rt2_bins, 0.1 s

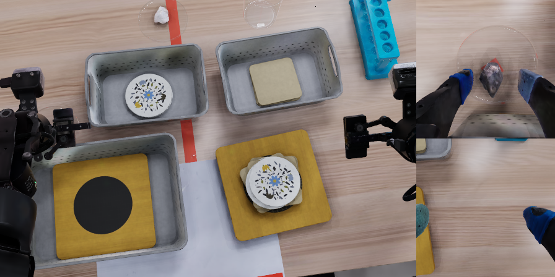R 286 -303 111, 50 -2 -87, -3 -100 0, 94. L 382 229 20, 34 -1 -94, -3 -100 0, 45. Camera 51 5 903, 30 -4 -95, -14 -99 0

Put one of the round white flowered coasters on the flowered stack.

0 128 128 128 128 128 128 0 128 129 129 128 128 129 131
